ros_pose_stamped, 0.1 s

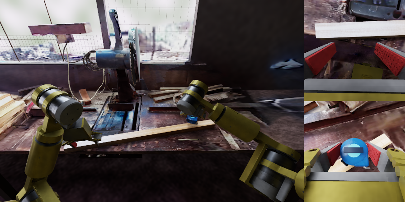R 692 -221 73, 57 -19 -80, -31 -95 0, 57. L 502 293 64, 37 7 -93, 18 -98 0, 83. Base. Camera 53 1 568, 85 0 -52, 0 -100 0
right_pose: {position: {x: 0.6919, y: -0.2209, z: 0.0728}, orientation: {x: 0.938, y: -0.148, z: 0.311, w: 0.050}}
right_gripper: {position: 0.0574}
left_pose: {position: {x: 0.5021, y: 0.2933, z: 0.0636}, orientation: {x: -0.978, y: -0.088, z: -0.189, w: 0.017}}
left_gripper: {position: 0.0830}
base: {forward: 0.0000, left: 0.0000, turn_left: 0.000}

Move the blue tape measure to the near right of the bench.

right_pose: {position: {x: 0.6923, y: -0.2218, z: 0.0734}, orientation: {x: 0.937, y: -0.148, z: 0.312, w: 0.051}}
right_gripper: {position: 0.0489}
left_pose: {position: {x: 0.5020, y: 0.2932, z: 0.0634}, orientation: {x: -0.978, y: -0.088, z: -0.188, w: 0.017}}
